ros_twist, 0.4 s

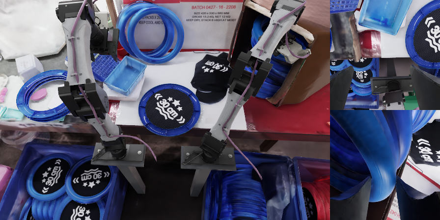R 408 -421 273, 32 -25 -91, -50 77 -39, 37. L 271 231 311, 43 -2 -90, -3 -100 1, 87. Camera -313 -55 872, 53 6 -84, 5 -100 -4

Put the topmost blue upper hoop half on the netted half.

right_twist: {linear: {x: -0.008, y: 0.012, z: 0.027}, angular: {x: -0.10, y: -0.08, z: -0.02}}
right_gripper: {position: 0.000}
left_twist: {linear: {x: 0.000, y: 0.000, z: 0.000}, angular: {x: 0.00, y: 0.00, z: 0.00}}
left_gripper: {position: 0.087}
